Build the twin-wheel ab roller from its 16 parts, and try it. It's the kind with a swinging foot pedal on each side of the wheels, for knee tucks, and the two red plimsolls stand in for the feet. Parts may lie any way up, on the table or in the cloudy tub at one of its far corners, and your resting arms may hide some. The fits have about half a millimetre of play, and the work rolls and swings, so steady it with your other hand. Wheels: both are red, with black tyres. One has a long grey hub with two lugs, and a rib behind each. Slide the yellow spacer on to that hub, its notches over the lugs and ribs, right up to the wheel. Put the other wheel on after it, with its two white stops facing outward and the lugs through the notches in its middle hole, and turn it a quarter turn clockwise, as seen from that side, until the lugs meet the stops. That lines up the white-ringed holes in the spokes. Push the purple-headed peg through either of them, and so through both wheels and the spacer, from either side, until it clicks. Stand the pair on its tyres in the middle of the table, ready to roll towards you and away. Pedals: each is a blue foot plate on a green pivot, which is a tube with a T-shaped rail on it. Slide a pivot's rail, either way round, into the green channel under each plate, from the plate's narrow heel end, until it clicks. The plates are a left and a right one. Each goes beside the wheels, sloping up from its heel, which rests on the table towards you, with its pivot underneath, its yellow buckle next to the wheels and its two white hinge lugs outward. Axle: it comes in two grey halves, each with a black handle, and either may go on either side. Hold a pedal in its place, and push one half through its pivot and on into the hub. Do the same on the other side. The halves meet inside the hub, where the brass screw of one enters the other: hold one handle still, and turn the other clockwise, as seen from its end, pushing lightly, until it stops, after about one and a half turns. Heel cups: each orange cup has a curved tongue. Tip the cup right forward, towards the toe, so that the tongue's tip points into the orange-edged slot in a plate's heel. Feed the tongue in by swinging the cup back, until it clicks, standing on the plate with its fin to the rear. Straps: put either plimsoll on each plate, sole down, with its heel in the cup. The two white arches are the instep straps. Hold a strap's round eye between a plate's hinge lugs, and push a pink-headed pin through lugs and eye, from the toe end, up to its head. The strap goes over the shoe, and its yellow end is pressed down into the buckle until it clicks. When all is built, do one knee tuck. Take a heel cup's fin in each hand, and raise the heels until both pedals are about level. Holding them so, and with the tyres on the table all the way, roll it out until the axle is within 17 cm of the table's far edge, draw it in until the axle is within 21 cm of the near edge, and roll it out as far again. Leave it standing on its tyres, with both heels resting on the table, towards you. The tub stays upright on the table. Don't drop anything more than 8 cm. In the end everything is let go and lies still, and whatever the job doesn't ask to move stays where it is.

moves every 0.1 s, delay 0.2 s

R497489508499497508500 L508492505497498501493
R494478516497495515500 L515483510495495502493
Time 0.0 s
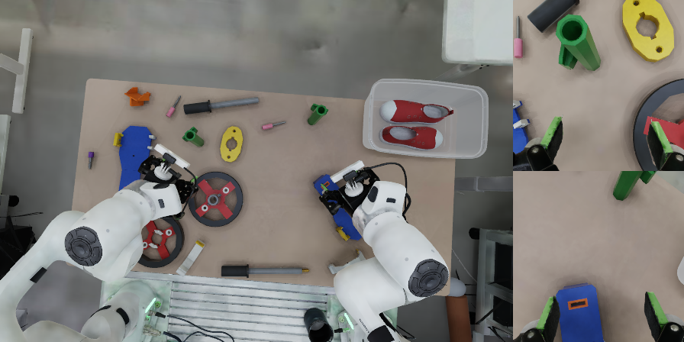C587 R552679254484585550581483556084e596570130 L444683258523588542581506441084e390571140

R493471521496493520500 L521478514494494502495
R492471520496492519500 L519481513494494502500
R492473517497493518500 L517485512494494502500
R491474517497493518500 L518483513494494503500
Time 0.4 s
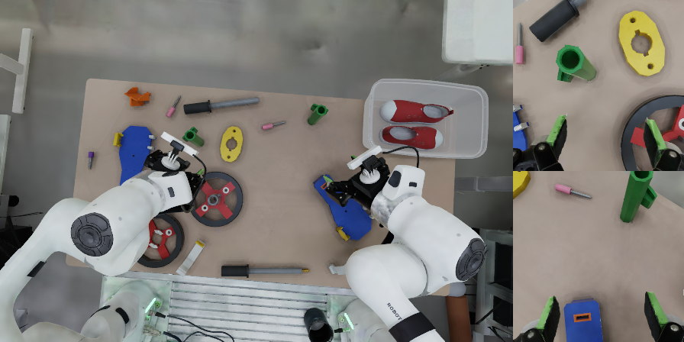C587 R550669262460581544578505562084e603570133 L451675262519591536585503448077e393571143

R492475514498493519500 L519487513493494503500
R493479511498494518500 L519492513493494502500
R492483504497494518500 L519497514494494502500
R490484500497494518500 L519498514494494502500
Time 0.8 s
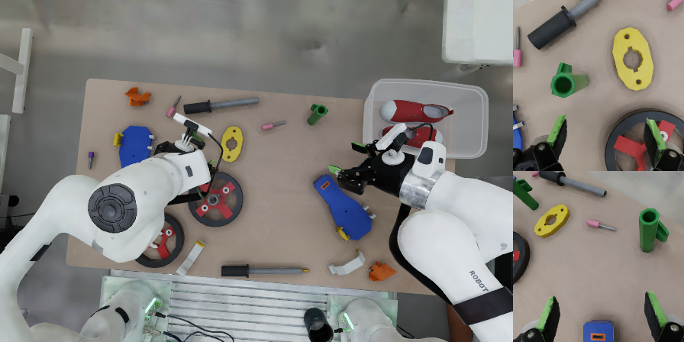C587 R547658267436568536568528568084e607571137 L459670267513595528589501455077e397572150

R492486494498494518500 L520504514494494503500
R492488489498494518500 L520510514493494503500
R490492481497493518500 L520515513493494502500
R491494477497494518500 L519515513494494502500
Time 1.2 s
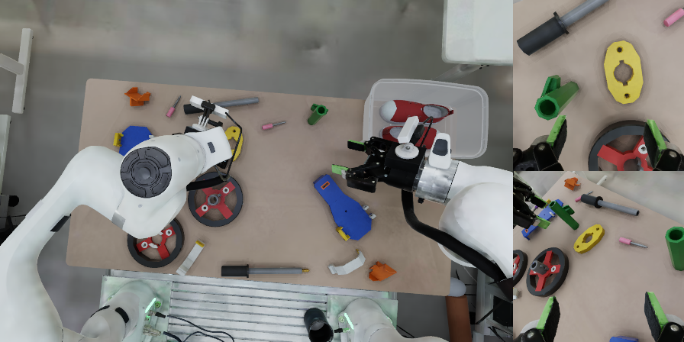C587 R543652264418550526552547571084e609571139 L467672272508598520593500464077e402575162

R491498471498494517500 L516516511494494502500
R490498468498494518500 L515518509493494503500
R491499468497495517500 L510519507494494502500
R493500474498496514500 L505517505495495502500
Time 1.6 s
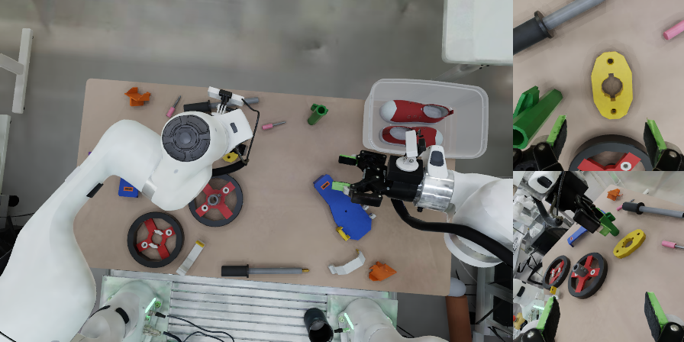C587 R539651252405528516530562572084e612572139 L474680276504599510596499472077e408580173

R493499479499496510500 L502514502496496501500
R496499489500498506500 L502506502
R498500492500499505500 L502505502499499501500
R497500490499498506500 L500507500498498501500
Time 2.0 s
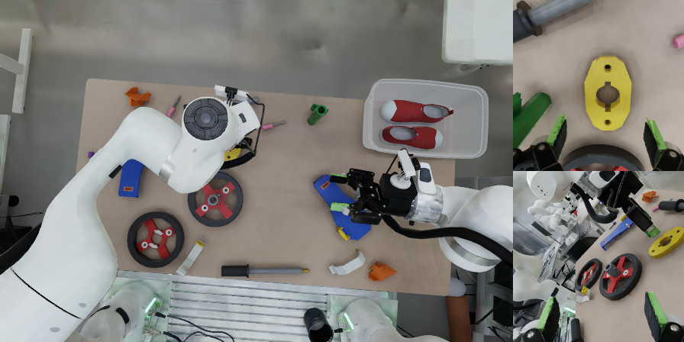C587 R537651243401513510517568572084e614572140 L475687278502600504598499478077e411584180

R497501488499498506500 L500509501498498501500
R497500492500499504500 L501507502
R497499493500499504500 L501504501499499500500
R498499493499499504500 L501504500499498500500
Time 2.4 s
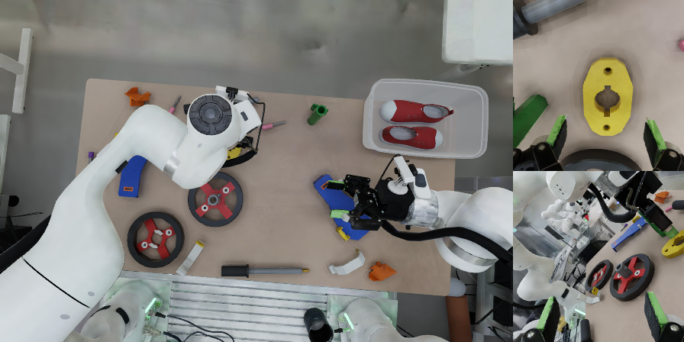C587 R536651239401506508510569571084e614572140 L475690278501600502598500480077e412586182

R499500493499499504500 L501506501498498501500
R498500494500499504500 L501506501
R498500496 L501503501
R499501498
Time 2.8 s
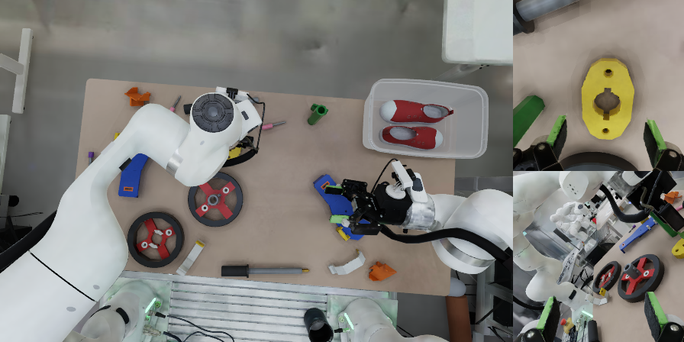C587 R535650236400501506505571571084e614572141 L476692278500600500598500482077e412587183

hold
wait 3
L500509500
L500518501
L501522501
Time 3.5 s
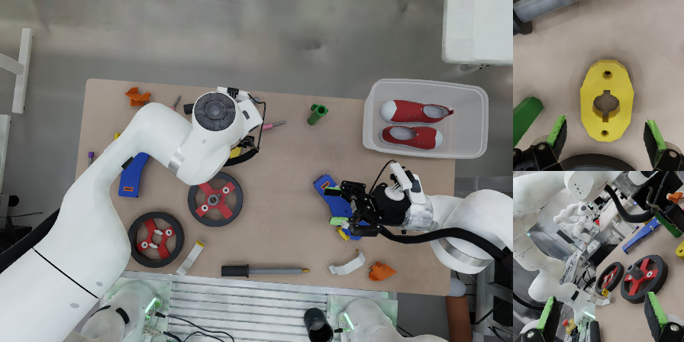C587 R535651236400500506504571571084e613572141 L476693278500600500598500482077e413588185

L501518502
L500513501
L500513501
L501509501500499499460
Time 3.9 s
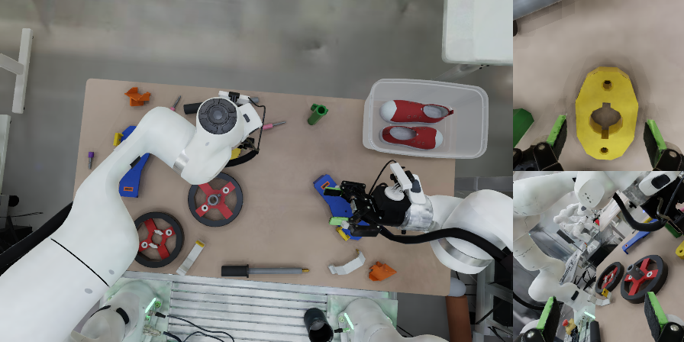C587 R535651236400500506504570571084e614572141 L476701278500600500598500482077e414589186

L501503501500499499460
L500499500499500500460
L500500499499500500460
L500500500500500500460
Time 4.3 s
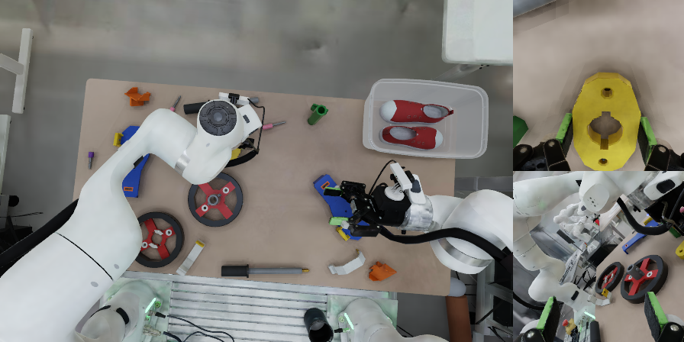C587 R535651236400500506504570571084e614572141 L476703278500600500599500483065e414590187

L501500500500500500460
hold
hold
hold
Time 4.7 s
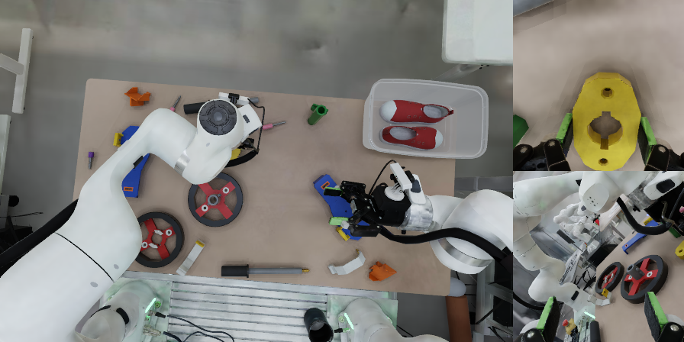C587 R535651236400500506504570571084e614572141 L476703278500600500598500483065e414590187

hold
L500493500
L500486500
L500471499
L499462498
L499457498
L499460499
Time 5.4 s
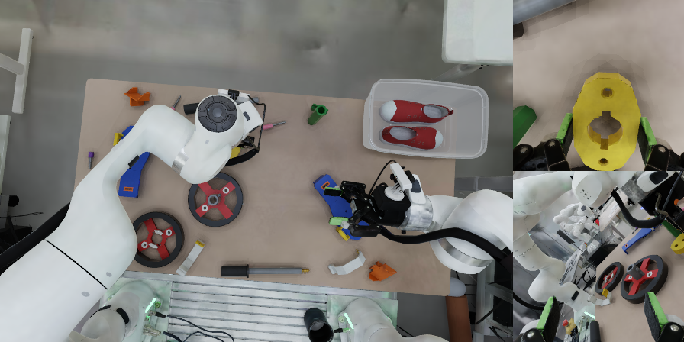C587 R535651236400500506504570571084e614572141 L476693278500600500599500483065e413588185

L500478499
L500495499
L501505498
L501502500
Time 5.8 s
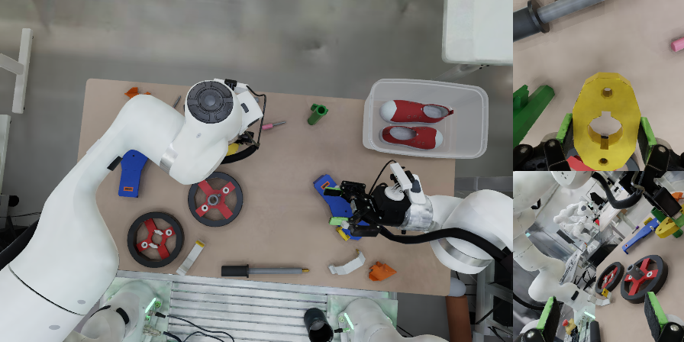C587 R535651236400500506504570571084e614572141 L475682278500600500599500483065e412585182

hold
hold
hold
hold
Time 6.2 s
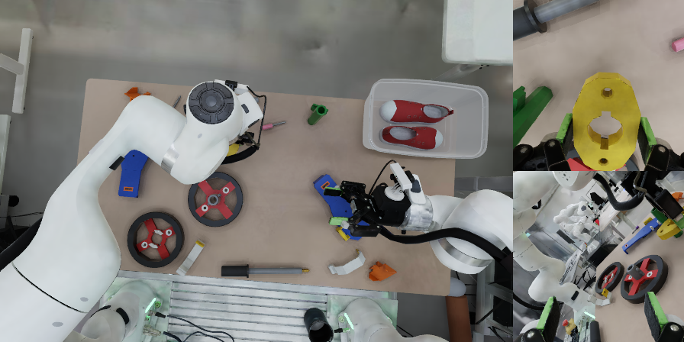C587 R535651236400500506504570571084e614572141 L476683278500600500599500483064e412585181

hold
L496500485500507500490
L493500470500513500490
L493499471501510499490
L492500474501510499490
L491502473500513500490
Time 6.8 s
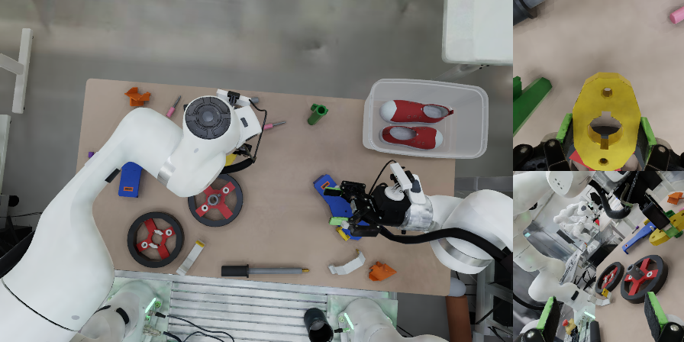C587 R535651236400500506504570571084e614572141 L474682269500600500595500470064e409581175

L494502474500510500490
L494499474501510499490
L492500472500513500490
L492502474500511500490
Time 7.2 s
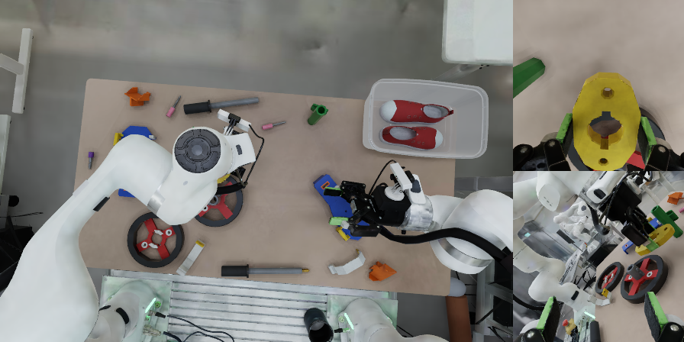C587 R535651236400500506504570571084e614572141 L471682258500600500589500454064e405576166

L493499475500510499490
L494500476500511499490
L494501475500510500490
L498500486501506500490
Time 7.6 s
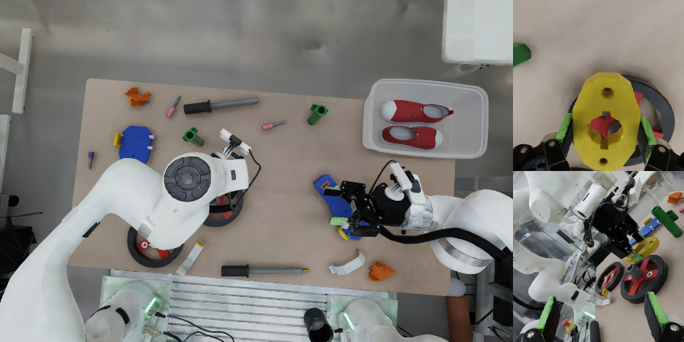C587 R535651236400500506504570571084e614572141 L468683247500600499579499439064e402574158

L498500490500504500490
L497501490500505500490
L496500487500505499490
L498499489501504499490
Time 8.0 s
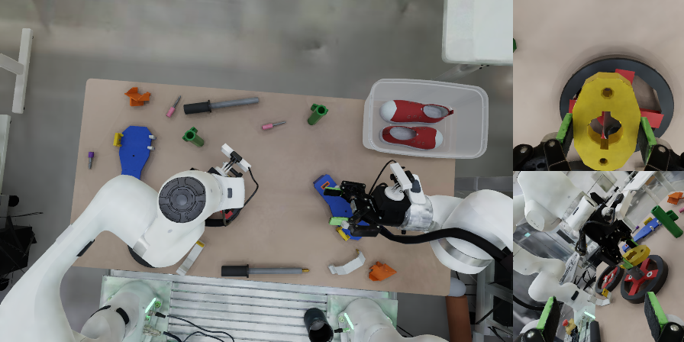C587 R535651236400500506504570571084e614572141 L466683241500600499573500432064e400572152

L498500492500504500490
L500500493500503500490
L499499494500503500490
L498499493500503500490
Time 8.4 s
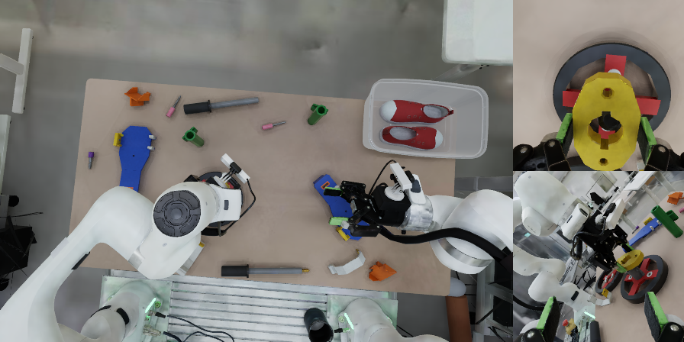C587 R535651236400500506504570571084e614572141 L466683237500600500570500428064e398572148

L499500493500503500490
L500500496
hold
hold
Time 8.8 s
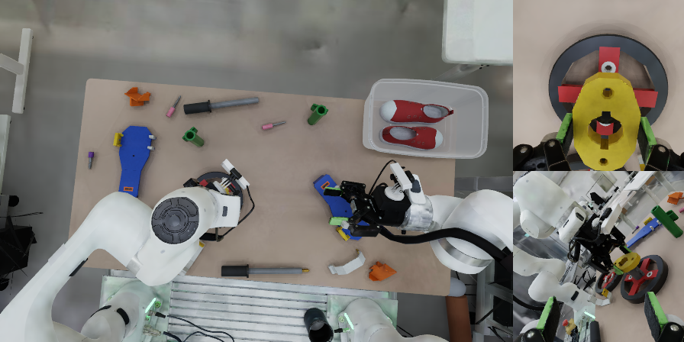C587 R535651236400500506504570571084e614572141 L465683234500600500567500425064e398571146

hold
L501503501
L501506501
L501507501
L501507501
L500506501
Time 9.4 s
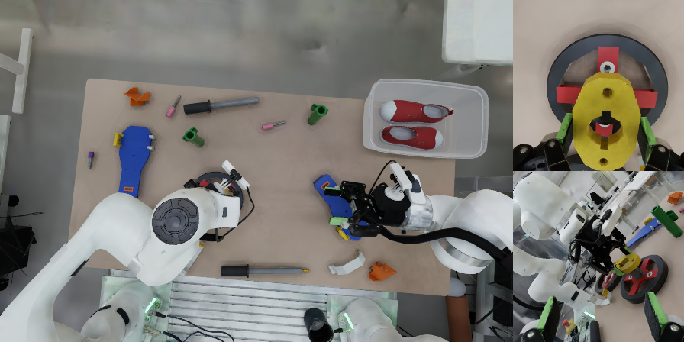C587 R535651236400500506504570571084e614572141 L465684234500600500567500425064e398572147

L500506501
L500506502
L500507502
L500506501
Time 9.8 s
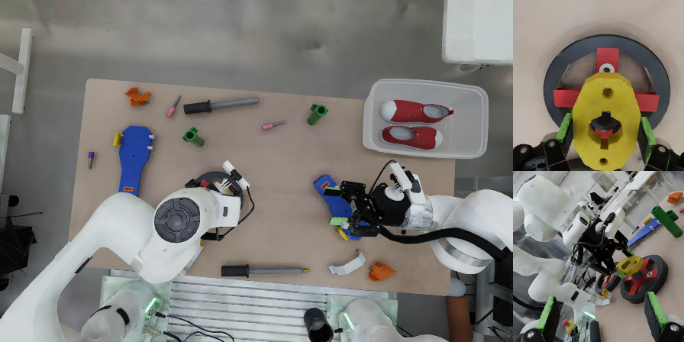C587 R535651236400500506504570571084e614572141 L465686234500600500567499425064e398572148

L501507501
L500507501
L500507500
L500507501
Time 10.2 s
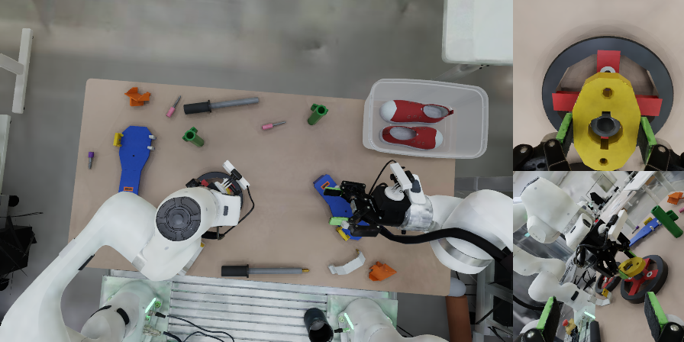C587 R535651236400500506504570571084e614572141 L465689235500600500567499425064e399572149

L500507501
L501507501
L501507501
L501506501
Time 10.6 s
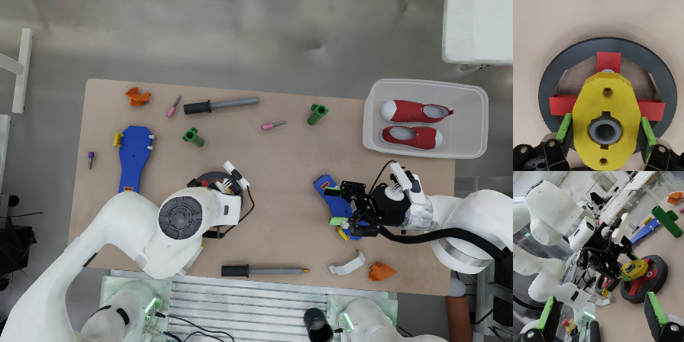C587 R535651236400500506504570571084e614572141 L465692235500600500567499425064e399572150

L500506500
L500507501
L500507501
L501507501
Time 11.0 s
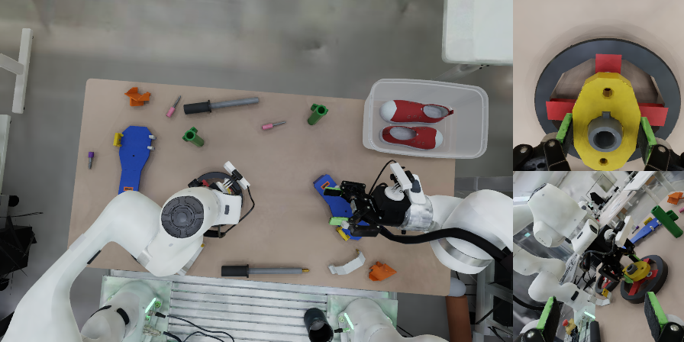C587 R535651236400500506504570571084e614572141 L465694235500600500567499425064e400572151

L501507501
L500507501
L500506501
L501503501
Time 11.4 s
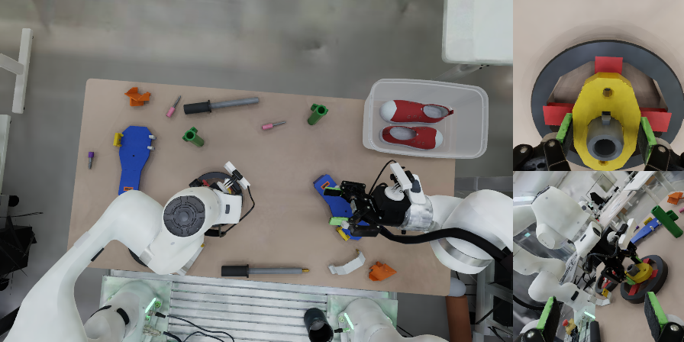C587 R535651236400500506504570571084e614572141 L465696235500600500567499425064e401572152

hold
hold
hold
L500501501501500500514
L500501501500500500507
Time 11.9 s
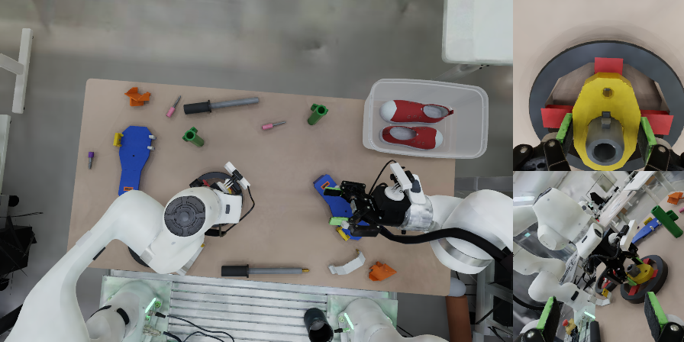C587 R535651236400500506504570571084e614572141 L465697235500600500567500425064e401573153

L500501500500500500507
hold
hold
hold
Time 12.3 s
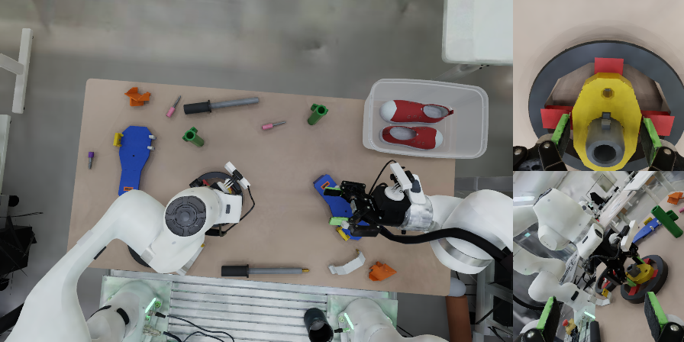C587 R535651236400500506504570571084e614572141 L465697235500600500567500425071e401573153

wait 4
L500494500
L499488499
L499484499
L500485498
L501493499499500500460
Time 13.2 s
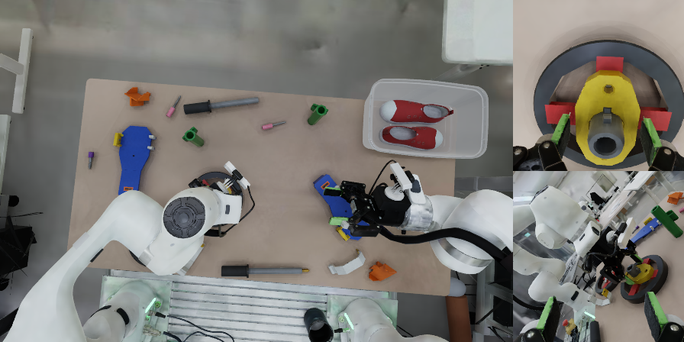C587 R535651236400500506504570571084e614572141 L465693235500600501567500426071e400572151

L500498499499500500460
L500501499499500499460
L500501500500500499460
L500501500500500500460
